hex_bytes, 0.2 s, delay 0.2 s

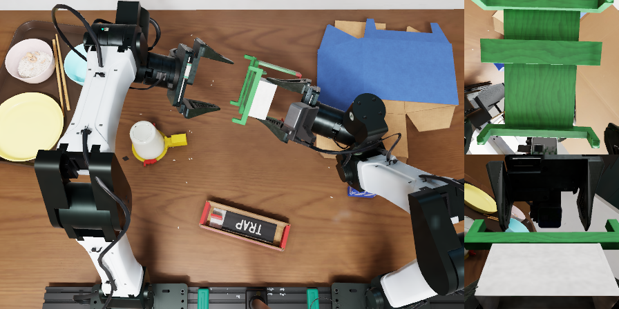R 62 672 347, -93 -2 37, 30 -63 72, 70. L -26 658 373, 91 42 1, 29 -65 71, 88. Camera 908, -1 94 33, 100 1 0

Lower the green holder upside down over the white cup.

7FA8007FF800800800622800804807800800800054
